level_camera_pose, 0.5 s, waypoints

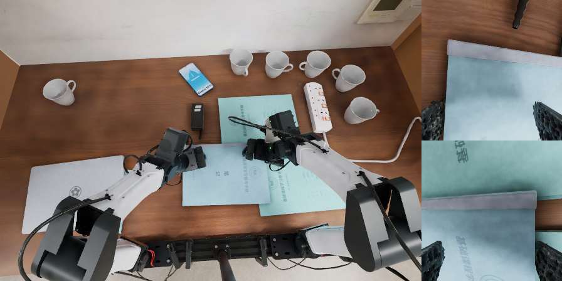R 152 752 235, -35 92 17, 93 36 -9, 84. L -68 759 220, 32 89 33, 92 -38 12, 84. Camera 789, -1 93 36, 100 1 0
R538688309465592517593536491084 L483690305532589533592462512084

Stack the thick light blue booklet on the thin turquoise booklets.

R535675315451585518587550498084 L493679310541585533589455507084
